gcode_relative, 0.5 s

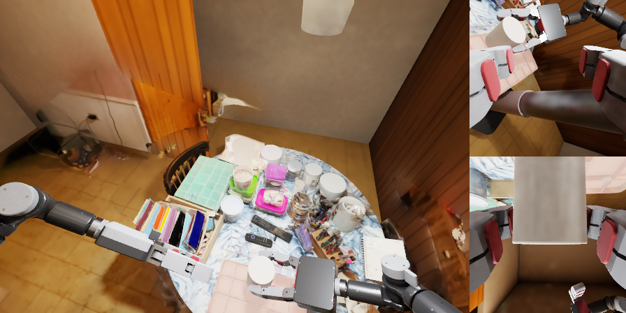R 345 -84 224, 32 83 -46, -93 37 2, 105. L 284 84 455, -17 -85 -50, -53 -35 78, 106. Base. Camera 77 -4 1089, 70 -1 -71, -1 -100 -1

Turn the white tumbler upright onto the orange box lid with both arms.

T1 G91 G1 X0.1 Y-0.9 Z-1.2 A-0.1 B0.1 C-0.1 S81.8
T2 G91 G1 X0.0 Y0.0 Z0.0 A0.0 B0.0 C0.0 S105.7
